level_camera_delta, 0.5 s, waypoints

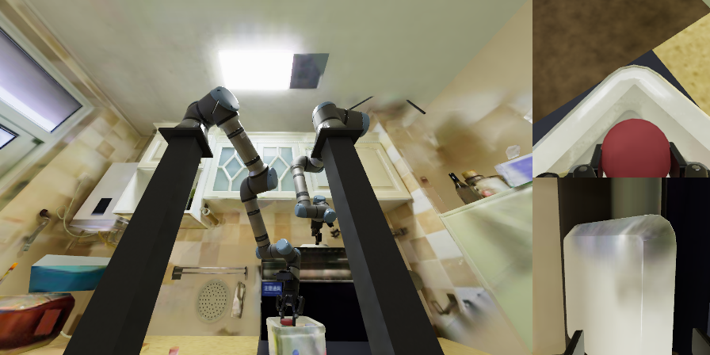R 334 -219 1113, 0 65 76, 0 76 -65, 87. L 93 156 889, -23 91 -35, -83 0 56, 53. Camera 305, 0 -55 83, 100 0 0

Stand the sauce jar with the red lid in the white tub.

R500500501500500501501 L494528494500500500459
